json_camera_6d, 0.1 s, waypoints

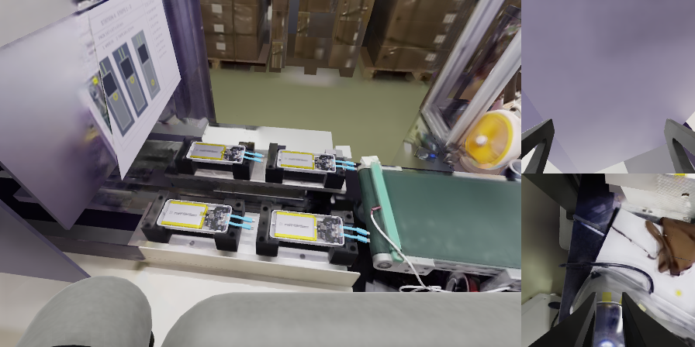R 299 350 357, -36 65 67, -5 -73 68, 21. L -406 45 191, -26 -44 86, -4 89 45, 89. Base. Camera 676, 1 -69 -72
{"right": {"position": [0.299, 0.350, 0.357], "rotation": [-0.932, -0.212, -0.295, -0.052, -0.727, 0.685], "gripper": 0.021}, "left": {"position": [-0.406, 0.045, 0.191], "rotation": [0.966, -0.086, 0.246, -0.035, 0.892, 0.450], "gripper": 0.089}, "base": [0.000, 0.000, 0.000]}

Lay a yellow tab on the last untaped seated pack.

{"right": {"position": [0.301, 0.352, 0.357], "rotation": [-0.930, -0.215, -0.299, -0.052, -0.728, 0.684], "gripper": 0.022}, "left": {"position": [-0.406, 0.045, 0.190], "rotation": [0.966, -0.091, 0.242, -0.029, 0.892, 0.451], "gripper": 0.089}, "base": [0.000, 0.000, 0.000]}
